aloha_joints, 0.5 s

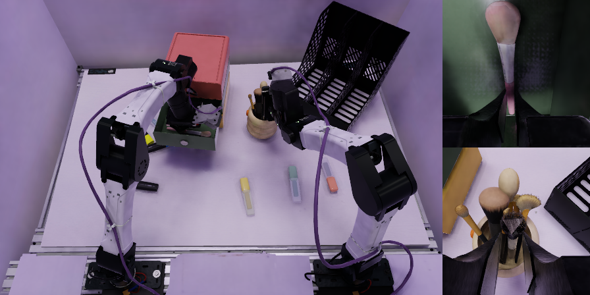R joints 26 103 66 13 14 9, 477 -109 131, 90 16 -41, 16 -99 -4, 26. L joints -20 126 117 -78 11 84, 410 161 98, -3 -19 -98, -97 23 -2, 9. Camera -184 20 942, 53 2 -85, -1 -100 -3
[-0.349, 2.205, 2.044, -1.370, 0.194, 1.467, 0.11, 0.453, 1.804, 1.146, 0.219, 0.251, 0.164, 0.31]

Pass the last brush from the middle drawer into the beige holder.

[-0.352, 2.206, 2.134, -1.480, 0.165, 1.473, 0.00, 0.456, 1.733, 1.111, 0.145, 0.259, 0.177, 0.33]
